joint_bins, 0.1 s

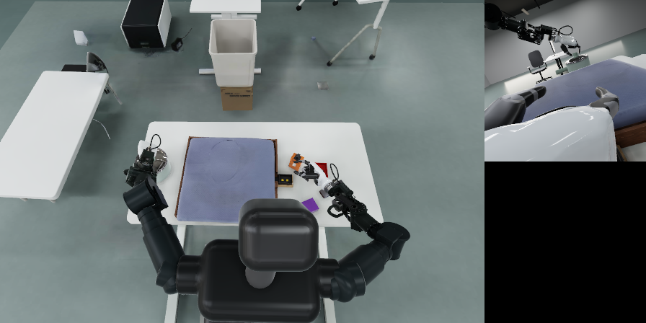R joints 43 -39 21 71 -19 2 13, 486 -169 182, 3 100 6, 94 -1 -34, 58, tips 9 145 168, 8 216 171, -6 152 121, -27 157 118, -48 161 114. L joints -89 32 66 -40 51 9 -3, 544 510 138, 4 26 -97, 99 -16 0, 45, tips 38 121 189, 41 179 195, 43 128 145, 61 132 143, 79 133 137. Camera -109 29 1241, 50 3 -86, 4 -100 -1

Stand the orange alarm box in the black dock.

133 135 122 122 115 102 120 255 128 128 128 128 128 128 128 128 128 128 128 128 128 128 128 127 128 128 127 128 129 128 203 128 128 128 128 128 128 128 128 128 128 128 128 128 128 128
